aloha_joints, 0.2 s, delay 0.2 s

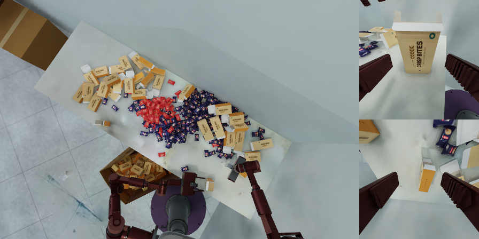R joints 53 90 110 70 -30 66 -50, 489 -234 162, -14 -21 -97, 97 -24 -9, 66. L joints 34 63 -12 -116 -37 22 -3, 313 -71 74, 16 -94 -29, -99 -17 2, 82. Camera 585 188 1441, 10 3 -99, 29 -96 0
[0.589, 1.100, -0.203, -2.024, -0.641, 0.391, -0.045, 0.90, 0.925, 1.566, 1.914, 1.219, -0.522, 1.152, -0.864, 0.72]

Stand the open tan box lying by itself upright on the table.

[0.589, 1.100, -0.203, -2.024, -0.641, 0.391, -0.045, 0.90, 0.906, 1.565, 1.895, 1.177, -0.505, 1.184, -0.880, 0.72]
